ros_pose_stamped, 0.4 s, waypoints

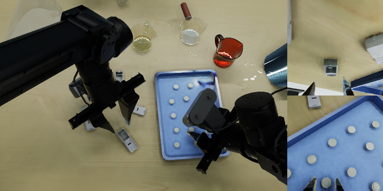R 222 -126 18, 38 57 -73, 83 -56 0, 21. L 221 34 42, -40 -28 -87, 61 -79 -2, 33. Camera 2 12 711, 40 -4 -92, 0 -100 4
right_pose: {position: {x: 0.2222, y: -0.1261, z: 0.0178}, orientation: {x: -0.823, y: -0.434, z: -0.324, w: 0.173}}
right_gripper: {position: 0.0210}
left_pose: {position: {x: 0.2213, y: 0.0337, z: 0.0415}, orientation: {x: 0.916, y: 0.313, z: -0.240, w: 0.072}}
left_gripper: {position: 0.0330}

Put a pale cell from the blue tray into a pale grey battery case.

right_pose: {position: {x: 0.2228, y: -0.1253, z: 0.0154}, orientation: {x: -0.823, y: -0.431, z: -0.328, w: 0.175}}
right_gripper: {position: 0.0204}
left_pose: {position: {x: 0.2233, y: 0.0339, z: 0.0120}, orientation: {x: 0.916, y: 0.313, z: -0.238, w: 0.074}}
left_gripper: {position: 0.0324}
